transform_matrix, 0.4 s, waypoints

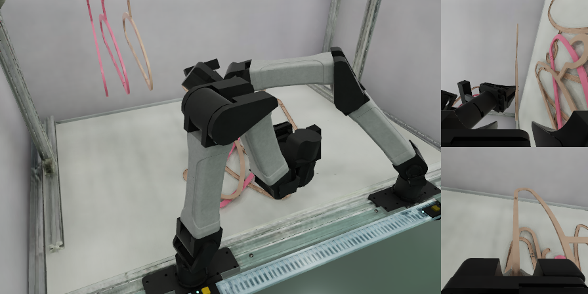R 401 99 120, 86 -10 -50, -2 -99 16, 12. L 221 68 137, 100 -3 -3, -4 -17 -98, 57. Camera -414 422 629, 75 -33 -58, -41 -91 0
right matrix: 0.511 -0.017 0.859 0.401 0.130 -0.987 -0.097 0.099 0.850 0.161 -0.502 0.120; gripper: 0.012
left matrix: -0.024 -0.038 0.999 0.221 -0.985 -0.173 -0.030 0.068 0.174 -0.984 -0.033 0.137; gripper: 0.057

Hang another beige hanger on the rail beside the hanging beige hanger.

right matrix: 0.517 -0.012 0.856 0.401 0.136 -0.986 -0.096 0.099 0.845 0.166 -0.508 0.117; gripper: 0.000
left matrix: -0.025 -0.043 0.999 0.218 -0.991 -0.129 -0.030 0.073 0.131 -0.991 -0.039 0.132; gripper: 0.058
